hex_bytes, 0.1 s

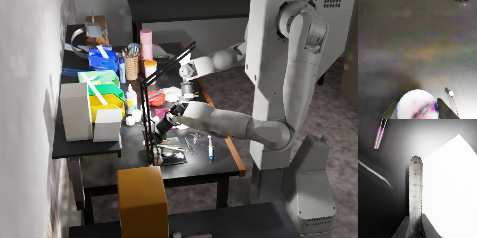R 49 1088 1892, 7 90 -43, -100 5 -6, 10. L -139 1088 1640, -68 74 -3, -4 1 100, 32. Camera 1131, 0 51 86, 100 0 0

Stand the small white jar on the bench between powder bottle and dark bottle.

7FC8597E37DF804804F6A7FB806813800800800B84
